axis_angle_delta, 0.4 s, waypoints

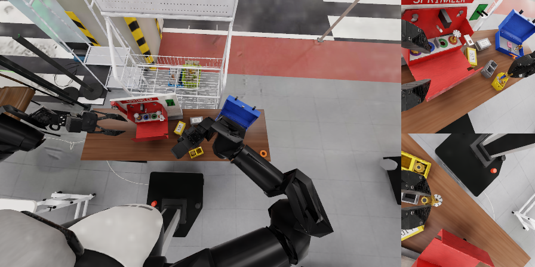R 348 -153 203, -11 46 -88, 71 66 25, 16. L 428 130 257, 11 -63 -77, -91 24 -33, 47. Camera 240 -253 854, 26 0 -97, 2 -100 0

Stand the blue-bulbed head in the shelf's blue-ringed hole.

right position: 1.1 7.4 2.1; rotation: 0.89 0.27 -0.36 24.7; gripper: 0.0
left position: -2.3 1.6 0.5; rotation: -0.97 0.24 -0.09 23.7; gripper: 4.7
